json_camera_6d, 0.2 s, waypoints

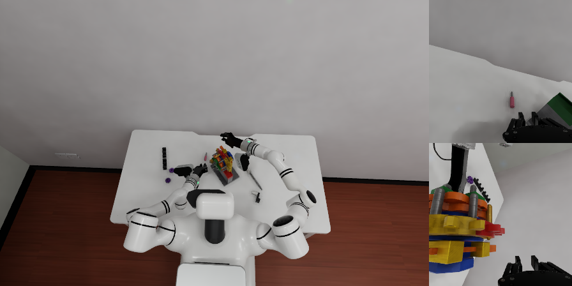R 46 -29 1311, -70 -29 65, -26 -74 -62, 23. L -66 128 1432, 27 -40 88, 93 -13 -35, 19. Camera 1373, -2 -50 -87
{"right": {"position": [0.046, -0.029, 1.311], "rotation": [-0.661, 0.605, -0.444, -0.264, -0.741, -0.617], "gripper": 0.023}, "left": {"position": [-0.066, 0.128, 1.432], "rotation": [-0.257, -0.908, -0.332, 0.927, -0.134, -0.351], "gripper": 0.019}}

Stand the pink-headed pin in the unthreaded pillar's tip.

{"right": {"position": [0.046, -0.029, 1.311], "rotation": [-0.661, 0.605, -0.444, -0.263, -0.741, -0.618], "gripper": 0.023}, "left": {"position": [-0.060, 0.121, 1.442], "rotation": [-0.166, -0.924, -0.346, 0.956, -0.065, -0.286], "gripper": 0.018}}
